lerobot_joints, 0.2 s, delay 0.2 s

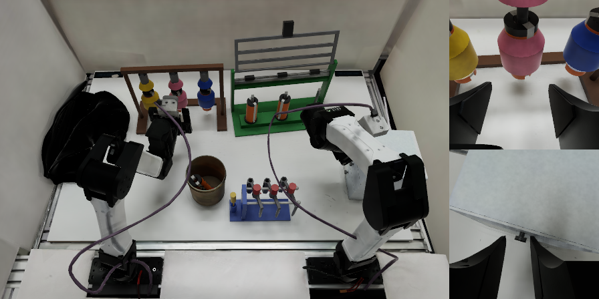R joints 15 95 70 -68 59 93, 303 -356 146, 19 -84 -51, -97 -23 2, 29. L joints -17 112 43 64 -13 -2, 487 194 105, 99 -7 -8, -7 -100 1, 73. Camera -178 14 954, 52 1 -85, 0 -100 -2
{"right_j1.pos": 15.0, "right_j2.pos": 95.0, "right_j3.pos": 70.0, "right_j4.pos": -68.5, "right_j5.pos": 58.9, "right_j6.pos": 92.8, "right_grip.pos": 35, "left_j1.pos": -17.4, "left_j2.pos": 112.2, "left_j3.pos": 43.0, "left_j4.pos": 63.9, "left_j5.pos": -13.2, "left_j6.pos": -2.0, "left_grip.pos": 87}

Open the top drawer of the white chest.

{"right_j1.pos": 14.8, "right_j2.pos": 93.4, "right_j3.pos": 68.7, "right_j4.pos": -67.5, "right_j5.pos": 58.6, "right_j6.pos": 92.3, "right_grip.pos": 28, "left_j1.pos": -17.4, "left_j2.pos": 112.2, "left_j3.pos": 43.0, "left_j4.pos": 63.9, "left_j5.pos": -13.2, "left_j6.pos": -2.0, "left_grip.pos": 87}
